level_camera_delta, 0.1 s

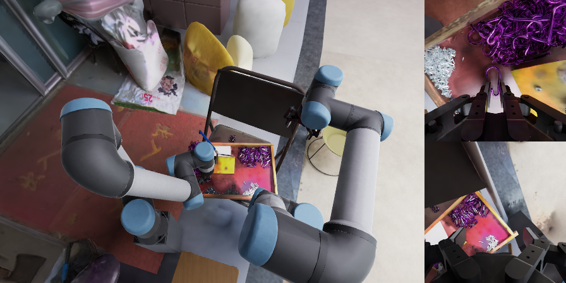R 331 750 496, -2 100 -2, 74 0 -67, 85. L -46 1042 414, 0 100 0, 50 0 87, 14. Camera 1062, -2 86 52, 100 2 0

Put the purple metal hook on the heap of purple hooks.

L500498500500500500486
